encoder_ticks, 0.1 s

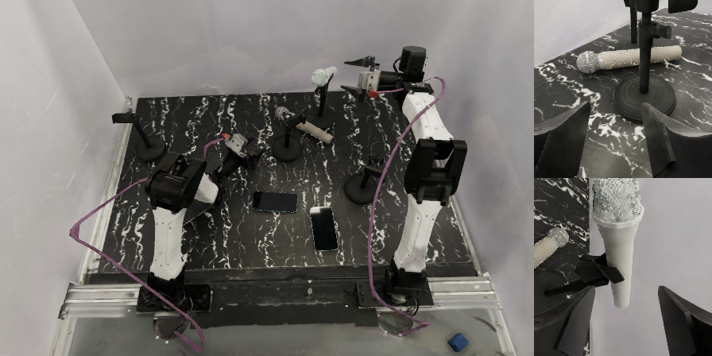R joints -6 126 113 -11 -73 -79, 579 -209 273, 36 92 -14, 56 -9 83, 66. L joints -19 127 48 86 27 1, 463 69 99, 69 -71 12, -71 -70 -8, 52. Camera -176 27 962, 51 1 -86, -2 -100 -2
1980,3477,3328,1920,1222,1146,66,1833,3496,2593,3029,2350,2064,52

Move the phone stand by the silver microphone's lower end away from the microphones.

1980,3477,3328,1920,1222,1146,66,1799,3528,2616,2950,2328,2051,52
